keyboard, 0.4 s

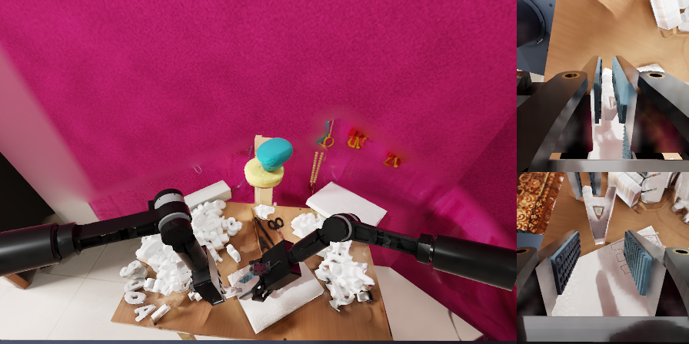R -36 748 295, -62 79 -7, -10 1 99, 40. L -102 741 271, 14 99 4, -29 0 96, 9. Base. Camera 838, 0 68 73, 100 -1 0

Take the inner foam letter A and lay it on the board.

R> a6 f1 s1 z2 L> x5
